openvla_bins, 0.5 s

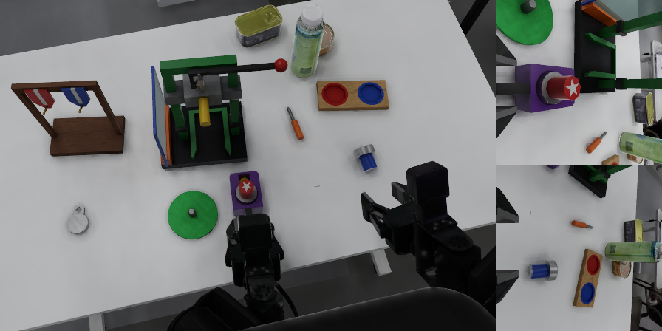R 227 53 830, -25 -41 88, 94 -30 13, 49. L 2 111 894, -10 -52 85, 99 -11 5, 42. Camera 900, 0 -39 -92

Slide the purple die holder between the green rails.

128 128 128 128 128 128 120 128 130 132 128 128 127 0
